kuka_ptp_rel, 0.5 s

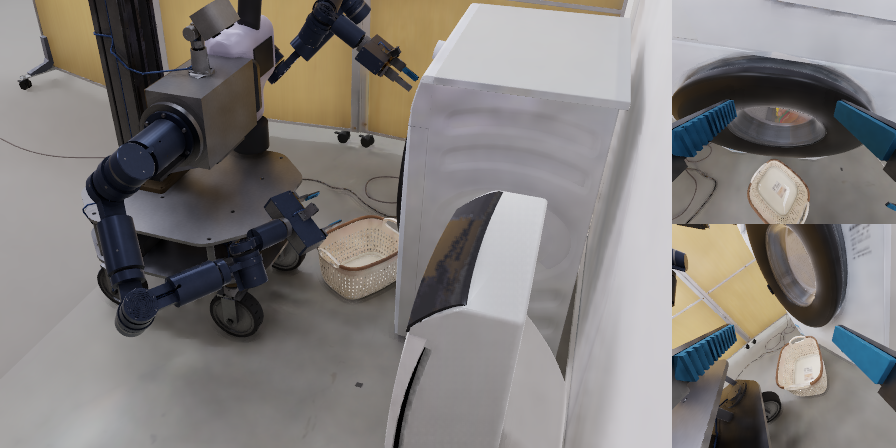R joints 132 -53 21 102 -69 12 -28, 382 -76 452, 34 93 -15, 76 -37 -53, 92. L joints -48 64 12 -114 -75 78 -97, 513 255 703, 84 -1 -54, 6 -99 11, 92. Camera 917 -1474 1426, -28 78 -56, 94 34 0

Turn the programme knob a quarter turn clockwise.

R: GRIP(91.2)
L: PTP_REL {A1 -2.39, A2 -0.04, A3 -1.74, A4 -3.73, A5 1.75, A6 2.62, A7 -7.33}
